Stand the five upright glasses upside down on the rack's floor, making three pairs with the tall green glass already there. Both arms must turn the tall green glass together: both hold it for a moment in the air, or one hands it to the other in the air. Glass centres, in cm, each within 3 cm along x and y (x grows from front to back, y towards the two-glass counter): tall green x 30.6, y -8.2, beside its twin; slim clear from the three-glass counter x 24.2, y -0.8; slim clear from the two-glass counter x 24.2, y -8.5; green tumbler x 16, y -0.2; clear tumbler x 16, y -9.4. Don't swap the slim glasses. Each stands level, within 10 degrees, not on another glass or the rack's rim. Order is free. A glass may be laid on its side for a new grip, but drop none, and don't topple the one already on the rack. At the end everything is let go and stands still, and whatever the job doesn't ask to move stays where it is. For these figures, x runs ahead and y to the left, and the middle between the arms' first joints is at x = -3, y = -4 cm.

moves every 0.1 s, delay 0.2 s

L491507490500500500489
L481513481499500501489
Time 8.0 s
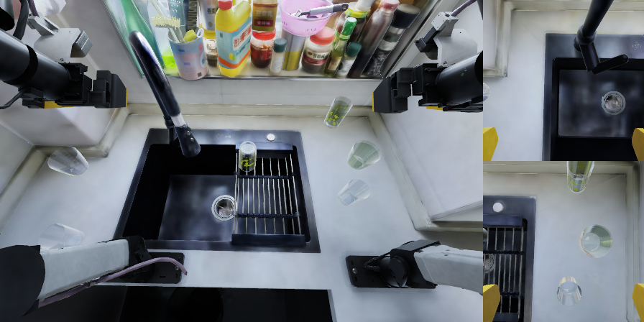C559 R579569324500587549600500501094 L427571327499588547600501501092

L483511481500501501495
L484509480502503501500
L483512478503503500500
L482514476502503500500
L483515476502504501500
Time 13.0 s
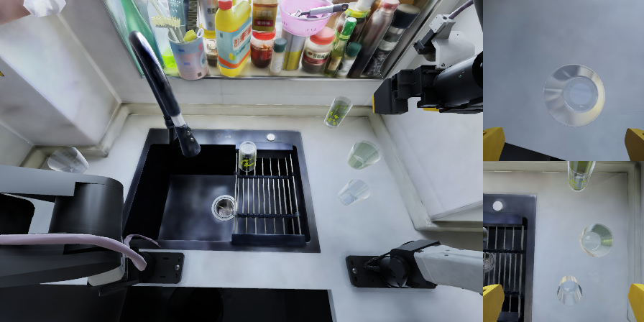C559 R577572324496588548600504502082 L384620268476583550597520514084

R471505490500500529500 L502528514500497484500
R470506490499500530500 L502521510499497487500
R470508489498499530500 L502512504498497492500
R470507488497499530500 L501506502498498496500
R470506487497498531500 L501503500497498498500
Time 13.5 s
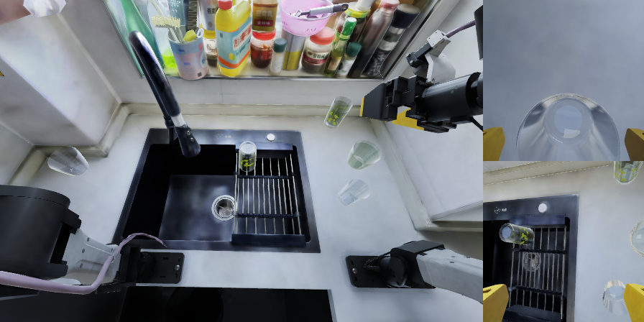C559 R568576321467580550593537503082 L384631274492585552599501514084

R471505487497498531500 L501502500497499498500
R472506485496498531500 L502502499497499498500
R473505485496498530500 L501501499
R475504484495498530500 L501500499498500499462
R478503484494497530500 L501499500499500500462
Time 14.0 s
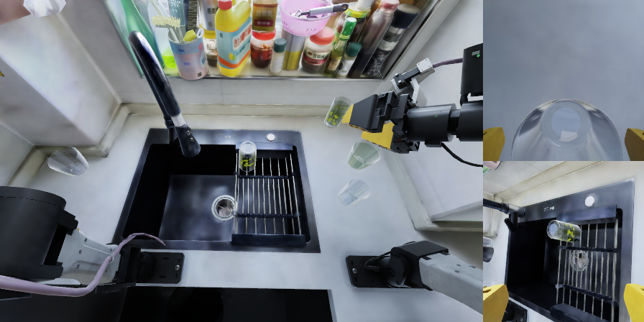C559 R557581318439562550574568506082 L384632274492586551599500516084

R481503482493496530500 L500494500499500503481
R482502482492496530500 L499489500499500506487
R485501481491495528500 L510484508498500505487
R488500480490495527500 L521480518499500502487
R492499484491496521500 L520482518
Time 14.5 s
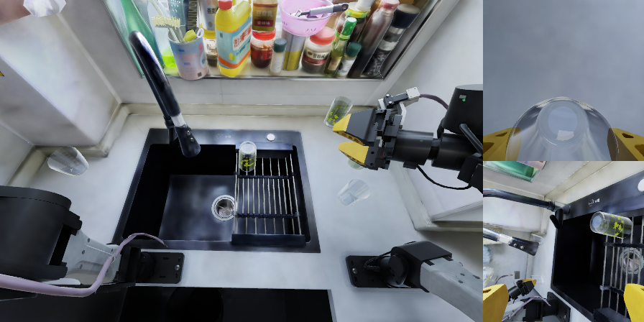C559 R549584313419535547544589509082 L385630275490587548599503516060

R495498485490496518500 L523485518500498497490
R497497487491496517500 L527487519499497495490
R498497487492495517500 L533486523499497494490
R499498488492496513500 L524489517500496496490
R500498488491495512500 L525490515500495494490
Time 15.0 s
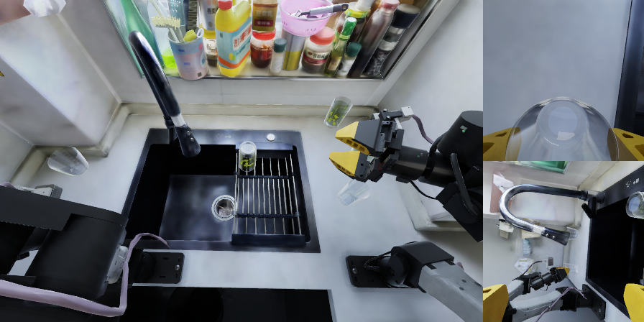C559 R546583308411515542520598507082 L397625283495589546599499512060

R501495487493495513500 L530491515500495491490
R501495486493495514500 L536489518500495490490
R501498488492496511500 L526491514501495493490
R501500492492497507500 L527492513501494492490
R501499497494498504500 L533492512501495490490
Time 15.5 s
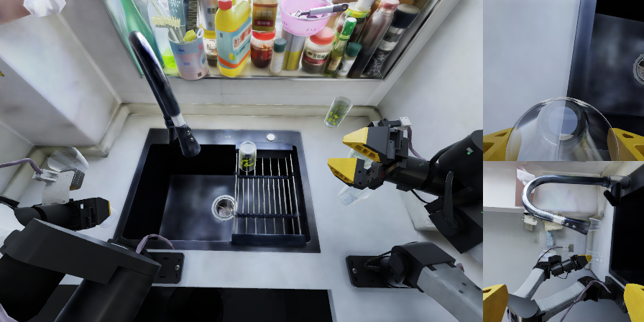C559 R546582304407502537504600504082 L410621289504590544599489513060

R501498499497499502500 L539490514501496488490
R501498500 L530492511502495490490
R501498500 L530491511502495489490
R501498500 L536490510503496487490
R501498500 L544488511503497485490
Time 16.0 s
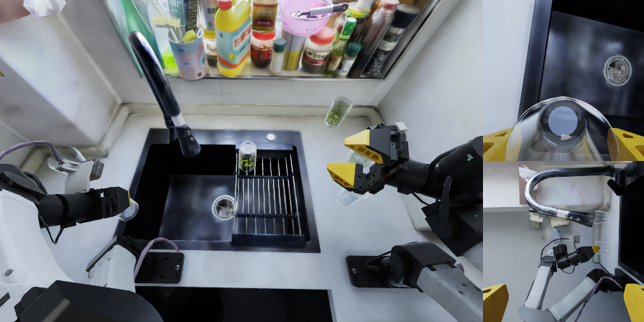C559 R546582303406501535501600498082 L425619293515589542596477513060

R501498500 L535489509504496487490
L536488507504496485490
L539487505503497484490
L546484505504499482490
L536486504503498484490
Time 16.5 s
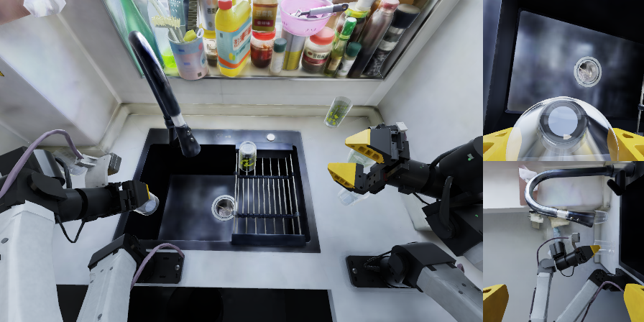C559 R546582303406501535501600498082 L440616296528585545593464510060

L536485503503498483490
L538482502503500483490
L545479500504502481490
L534482500503500484490
L533481498501499482490
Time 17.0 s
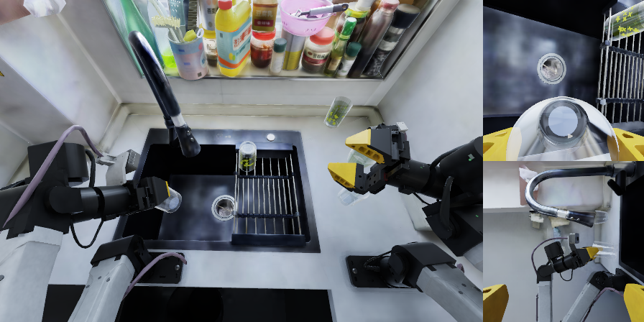C559 R546582303406501535501600498082 L453611296542578545587451504060

L535479497501500482490
L541476496502503480490
L542474496501502479490
L541475496499501478490
L538475497498499479490
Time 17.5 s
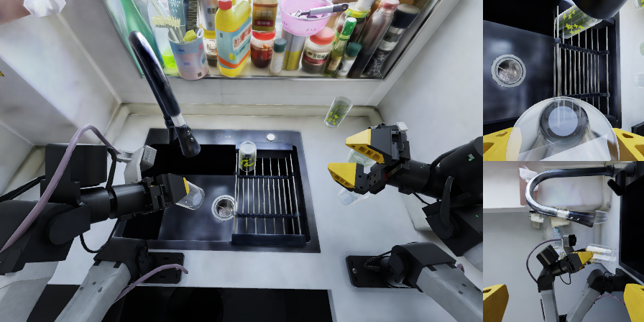C559 R546582303406501535501600498082 L468604295560566545575434495060

L536477500498497481490
L535478504498495482490
L534478507498494482490
L519486507497493488490
L519489510496492489490
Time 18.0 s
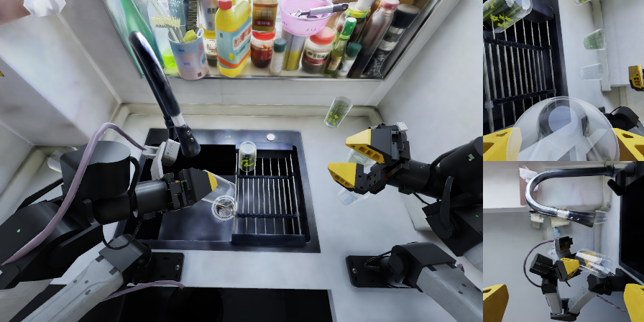C559 R546582303406501535501600498082 L487594294579545542554417487060

L525486513498492487490
L534480513499492484490
L533483515498490484490
L532485517497488484490
L529486519497487485490
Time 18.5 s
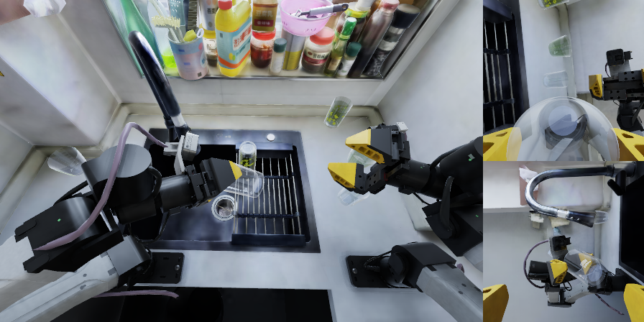C559 R546582303406501535501600498082 L502587296586528543535407490060

L529487522496485485490
L527487523496485485490
L523489522497486486490
L513491518498488490490
L510488516499489490490
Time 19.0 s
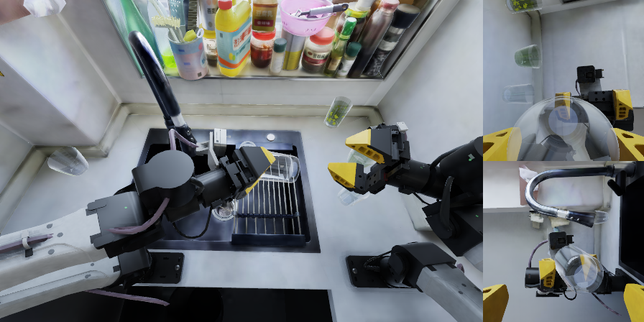C559 R546582303406501535501600498082 L516585302584516552520402498060

L510486515500490490490
L511487514500492491490
L509486513501493491490
L507482511502493491490
L507480509502494492490
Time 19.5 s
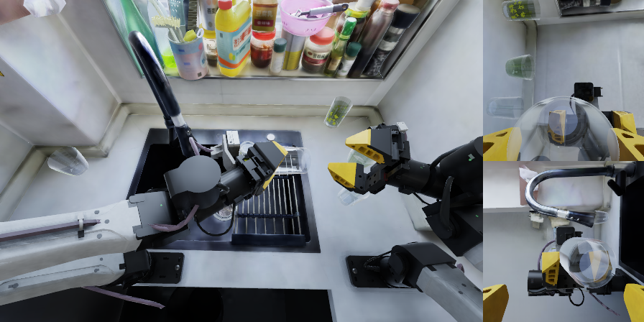C559 R546582303406501535501600498082 L521587306581511558512401502060

L506481509502494492490
L507478510502495491490
L508476509502495491490
L506476508502496492490
L504473506503497492490
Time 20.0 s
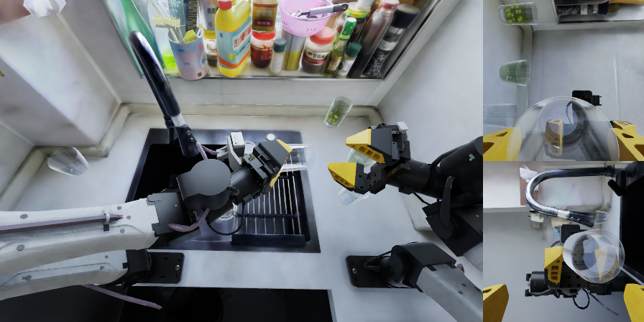C559 R546582303406501535501600498082 L523589307579510561509401504060

L503471506504497492490
L503471505504497493490
L503473505504498494490
L503473505504498494490
L502478504503498495490
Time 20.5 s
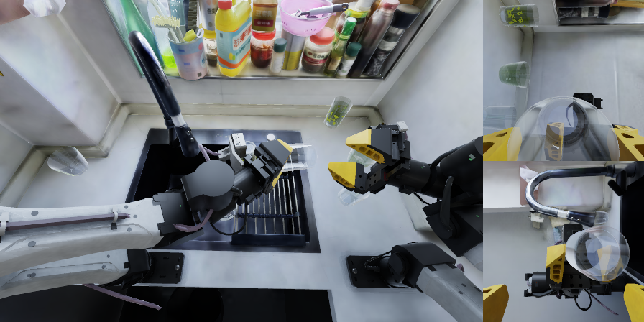C559 R546582303406501535501600498082 L524587308578508562507400504060

L500486503502498497490
L499493501
L499496500
L500497499
L500497499
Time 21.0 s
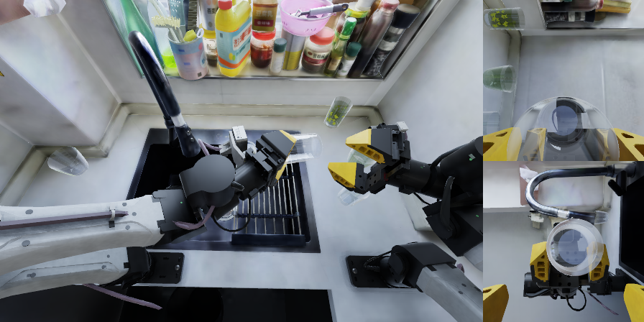C559 R546582303406501535501600498082 L525583309577504564503400502060

L500497499
L500497499
L500498499
L500498499
hold
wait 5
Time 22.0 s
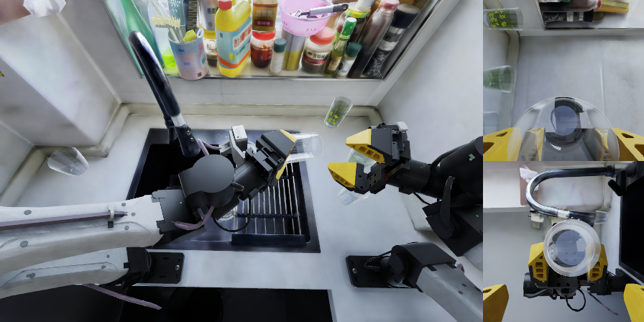C559 R546582303406501535501600498082 L525582309577503564503400501060

R486502506
R472504511
R464507517
R464508521496504499500
R474505520497506499500
R481503516499506500500
R491502511500506500500
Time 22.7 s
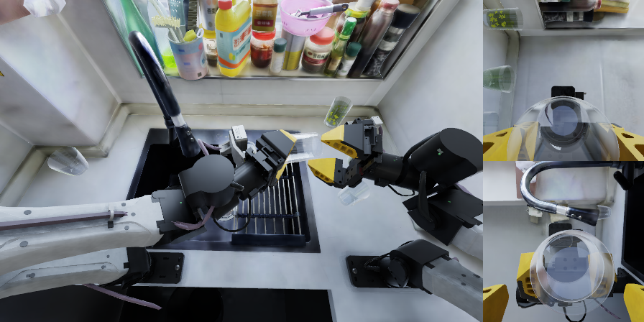C559 R533583307405501532501600499082 L525582309577503564503400501060

R495502506499504500500
R497502504499503500500
R497502502
R497502501
R497502500
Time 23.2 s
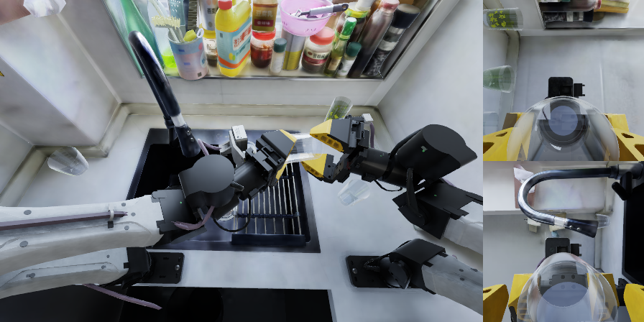C559 R532583310407501536501600499082 L525582309577503564503400501060

R498501500499500500460 L499500500
R499501500499500500460
R499501500499500500478 L498500499
R499501499499500500485 L498502499
R500501499499500500485 L496502497499500500525
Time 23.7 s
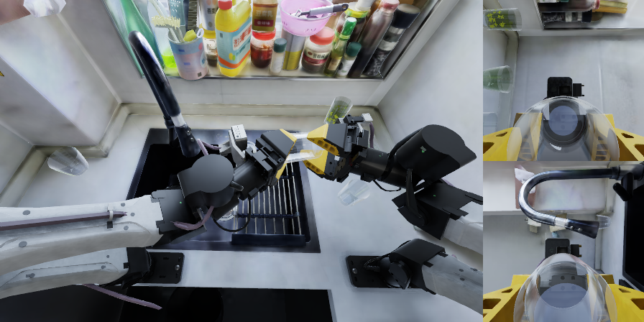C559 R532583310407501536501600499055 L524581309577502564502400501060

R502501499499500500485 L494503495499500500525
R506502498 L485504487499500500517
R511501496 L477512482
R510508499501502496490 L467522483498499507511
R509515503502504492490 L462534490498497511511
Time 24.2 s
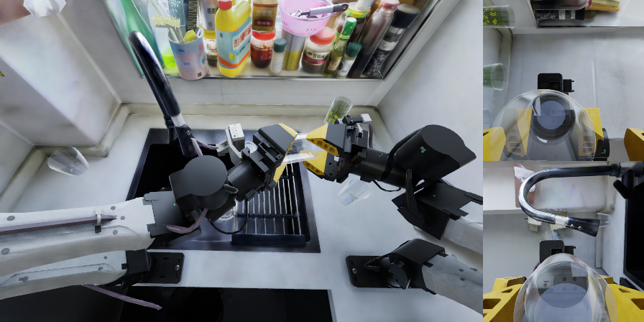C559 R531582308406501534500600499055 L521577305578499562499400499083

R507515505503505491490 L468542495497497514505
R506511506507505490490 L470554499497497519500
R504508507510506489490 L469557501497496521500
R502506508511506487490 L466560502497496522500
R502499508511505490490 L475550502498497518500
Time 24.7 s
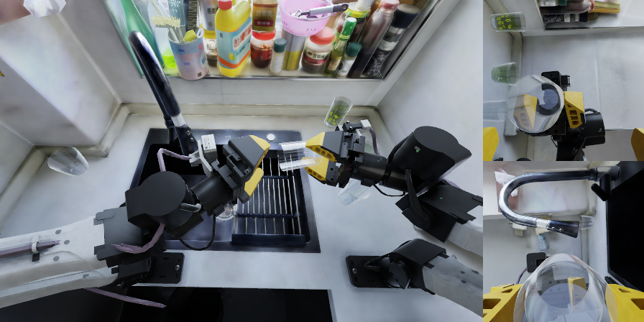C559 R534591309409514538513599494055 L508582301576506564508400500093

R501496508512503490490 L475551503498498518500
R500498508511503489490 L472554503497499520500
R499502507511503486490 L467563503496499524500
R499501506510503489490 L476552501496500519500
R500500508510503489490 L477551501496501519500
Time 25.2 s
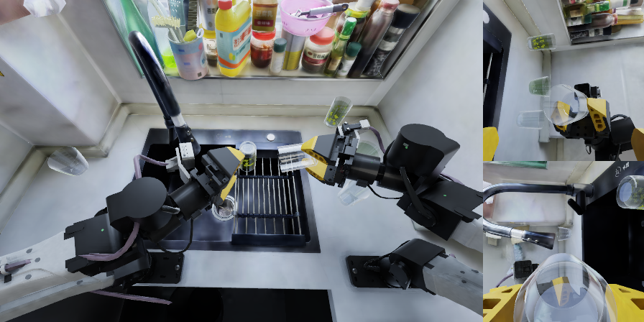C559 R534596311414527544529596498055 L495592302570518569525403500093

R499501508509504487490 L474554501495500520500
R499503508508504486490 L468559502495499522500
R500500508508503489490 L476551500495501518500
R501500509508503489490 L475550501495501518500
R500501509508503487490 L472552501494501520500
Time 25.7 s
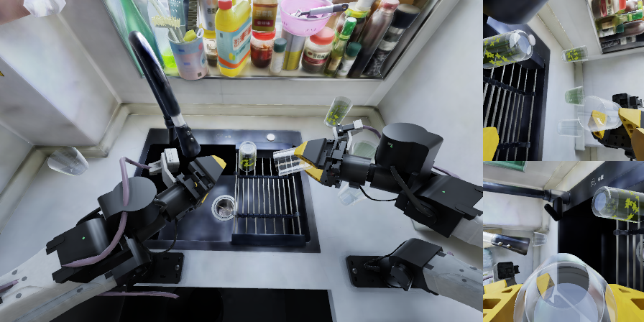C559 R533601313423540549547589501055 L483603305562531572542409502093

R498503508507503486490 L467556501493500521500
R499500508507503489490 L476549499493502518500
R500500508507503488490 L476546498493502517500
R501501508507503487490 L471547499492501518500
R500502509507503485490 L464549500491499519500
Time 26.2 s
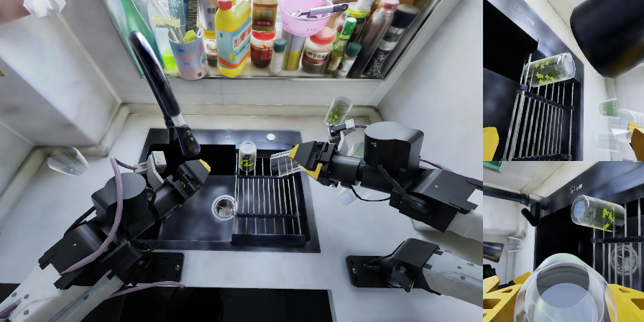C559 R533605314431551552560580502055 L472611308552541575557418506093

R501500509506503489490 L475544497492501515500
R501500509507503489490 L475540496492502515500
R501501508506504487490 L469538498491500515500
R500504508506504485490 L461538500490498517500
R501501508506503489490 L474535497490501513500
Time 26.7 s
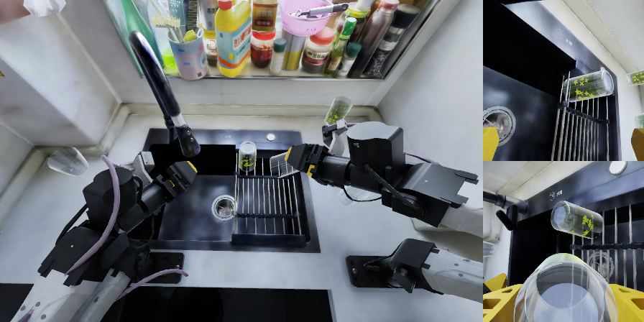C559 R533609315443561555574568502055 L457618312536549579570430512093

R503501509506503488490 L475529495490503512500
R503502509505503487490 L471523497491502512500
R501504509505503485490 L463520499492500514500
R501501508505503489490 L475514498494502511500
R502502508506503488490 L474511499495503511500
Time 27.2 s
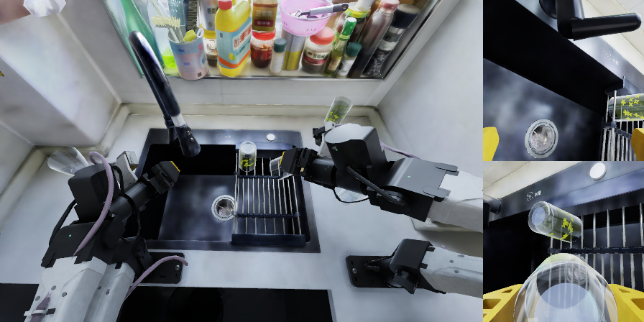C559 R532614317457569558586552502055 L440624314517560578581446524093

R503503508505503487490 L470509500495503511500
R503506508505503485490 L463509501494502512500
R504504508505503488490 L474510499495503509500
R504504508505503488490 L474509499496504509500
R504505508504503487490 L470508499496504509500
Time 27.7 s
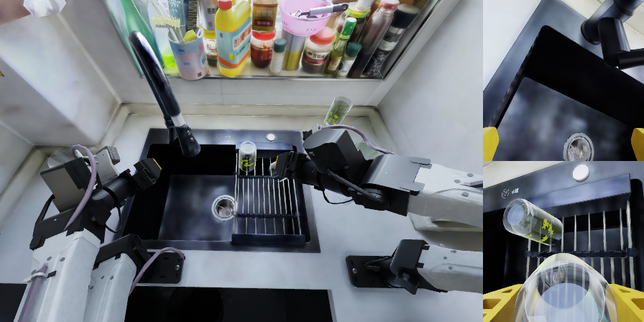C559 R533619318469574560593538501055 L427624317505563577587460527093

R503507508503502486490 L464507500495504510500
R503505507503502489490 L475508499495505507500
R503505507503501492490 L475508498496506507500
R502505506501501493490 L471507499496505507500
R501508506500501494490 L464507500496505508500
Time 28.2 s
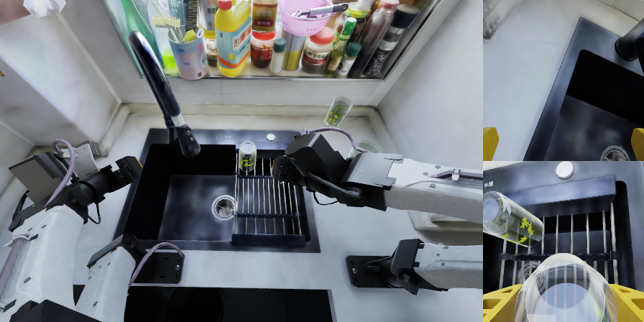C559 R533624319482577561597523499055 L410622318494565576593476528093

R499505505500500495490 L475508499497505506500
R500501504501500497490 L475508498497506506500
R500496504 L473508498497506506500
R500495504 L464506500497506507500
R500495504 L475509499498505504500
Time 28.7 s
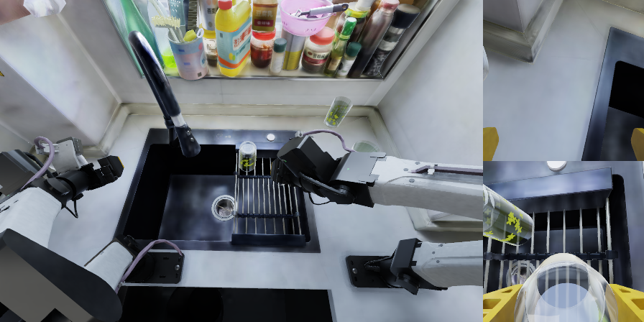C559 R533627320486579559598519499055 L396621320487565575596488527093

R500495504 L475510499498506504500
R501496503 L473510499498506504500
R501497502 L467509500498506505500
L476510499498505503500
L480511498498505502500
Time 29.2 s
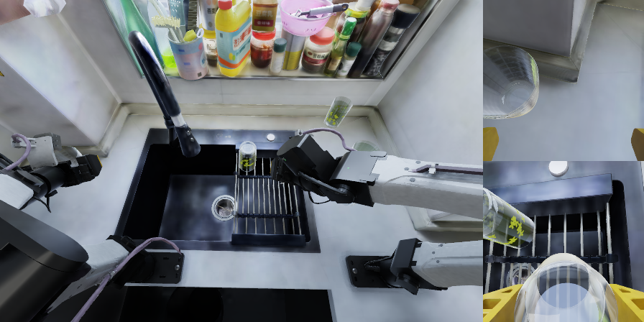C559 R533626320486578561598518499055 L381619321481563575597502523093

L483512498499505501500
L484513498499504500500
L489514498499503498500
L492514498499503497500
L494514497499503497500
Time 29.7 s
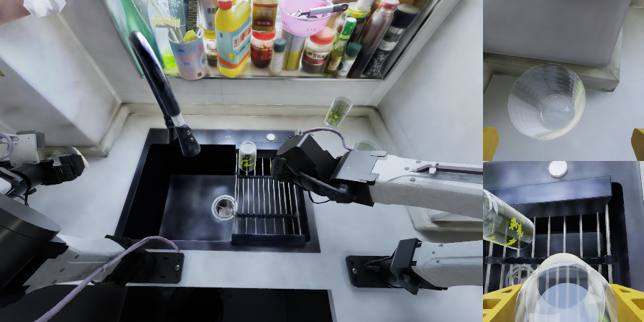C559 R533626321486578561598518499055 L370618322478562576597512519093

L495515497499502496500
L497515497499502496500
L497516497499502495500
L497515497499502495500
L499516497499501495500
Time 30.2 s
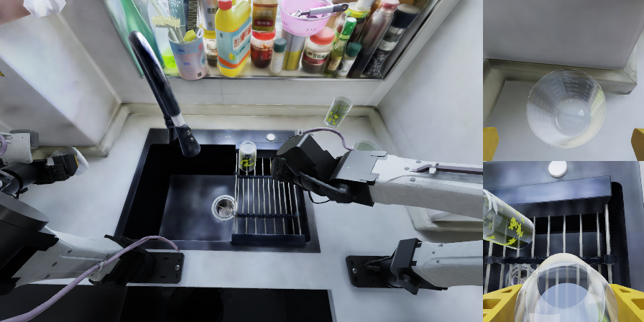C559 R533626321486578561598518499055 L366618323477561576597515517093

L502516496499501494500
L504517496499501493500
L505518496499501493500
L506518496499501493500
L506518496499500492500
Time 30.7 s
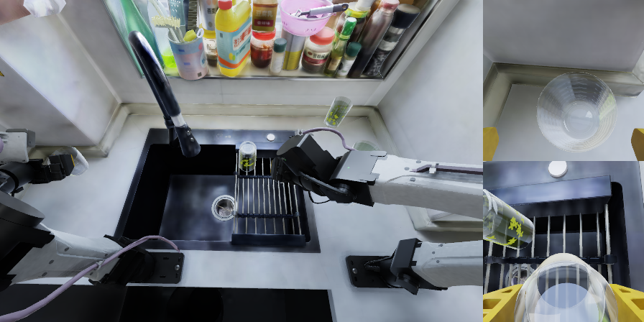C559 R533626320486578561598518499055 L364617323476560576597517517093

L506516496499500493500
L506511497499500495500
L505508497500500497500
L505506498
L504507498
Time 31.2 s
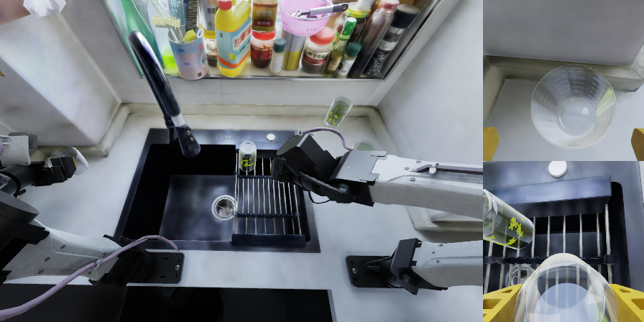C559 R533626320486578561598518499055 L365620322479561576598513516093

L503505499
L501502499
hold
hold
hold
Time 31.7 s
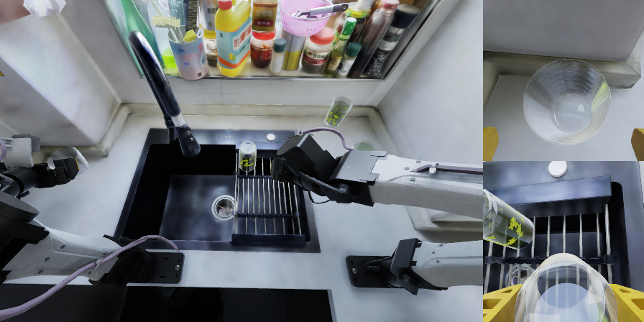C559 R533626320486578561598518499055 L366621322480562576598511516093

R497514501497500496490 L497507508498500497500
R494529503494500491490 L494515516496500494500
R493542504491500487490 L491519523494500491500
R496549501489500485490 L489515528494499492500
R498540500491500488490 L489507525495499495500
R497530501494500491490 L491504519496498497500
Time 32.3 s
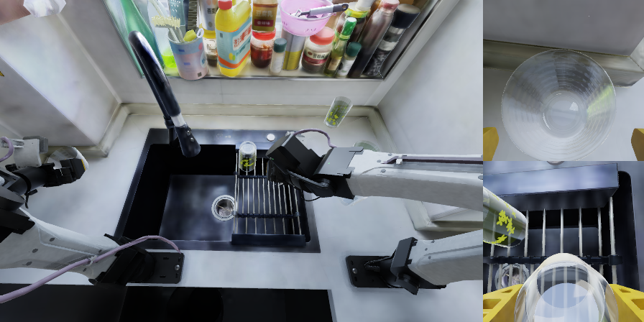C559 R531635322495584554600507498055 L366630326488568572599501515093

R498520500496500494490 L492499512497498500500
R500515499497500496490 L492495508
R502511497498500497490 L493493506
R502510497498500497490 L493493506
R502510497498500497490 L494493506
